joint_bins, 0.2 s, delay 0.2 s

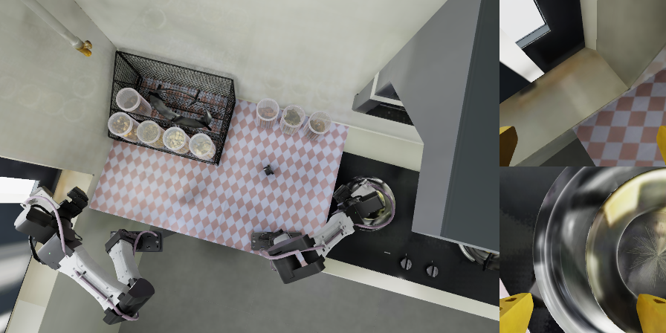R joints -63 84 47 -28 -5 -19, 164 -564 44, 27 -34 -90, -68 -73 6, 71. L joints 47 42 51 -55 2 8, 157 441 203, 50 49 -71, 64 -76 -7, 94. Camera 149 -195 1113, 13 2 -99, -1 -100 -2

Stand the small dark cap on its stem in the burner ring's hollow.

141 137 140 100 132 149 194 128 128 128 128 128 128 255
